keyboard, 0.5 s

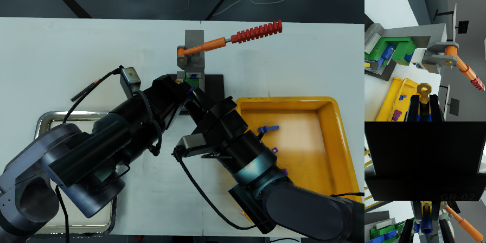R 28 389 162, -63 3 78, 32 -90 29, 31. L 3 386 183, 60 42 68, 31 -91 28, 12. Camera 612, 1 96 29, 100 -1 0

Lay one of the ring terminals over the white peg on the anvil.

R> a3 w4 L> x12
